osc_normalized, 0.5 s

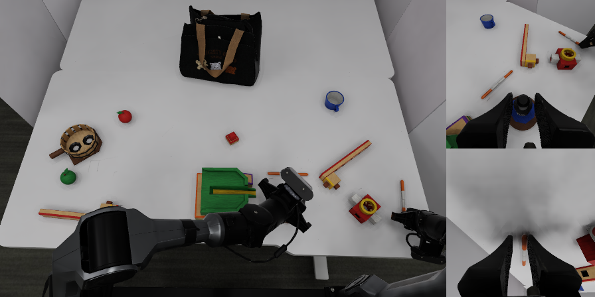R 216 -511 16, 41 -9 -91, 19 98 -1, 21. L 231 -181 128, 49 -55 -68, -75 -66 -1, 30. Camera -3 -9 848, 44 1 -90, 3 -100 0

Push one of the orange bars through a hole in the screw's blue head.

[0.001, -0.002, 0.001, 0.003, -0.001, -0.009, 1.00, 0.008, 0.003, -0.007, -0.010, 0.013, -0.002, 1.00]
